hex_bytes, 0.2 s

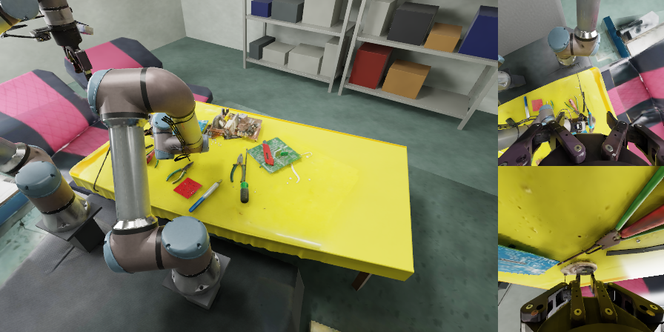R -463 779 1060, -41 65 64, -84 0 -54, 24. L -577 412 883, 0 100 0, -72 0 69, 87. Camera 823, 0 69 72, 100 0 0

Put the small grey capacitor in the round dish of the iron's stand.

8007FB5F0800800800B9B800800800800800800000
